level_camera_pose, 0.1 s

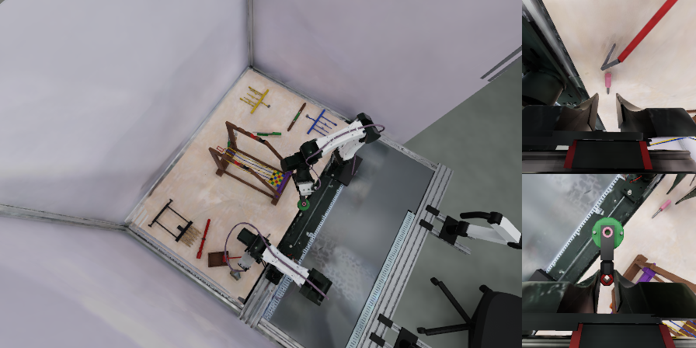R 195 1138 258, 9 71 -70, -99 1 -11, 25. L 15 1239 14, -5 100 -7, -77 0 64, 33. Camera 1298, 1 96 28, 100 -1 0
R549784315509571430401501489025 L504810254495600493423500564033

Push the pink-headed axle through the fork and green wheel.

R549784315509571430401501489000 L504815253495600492423501564033
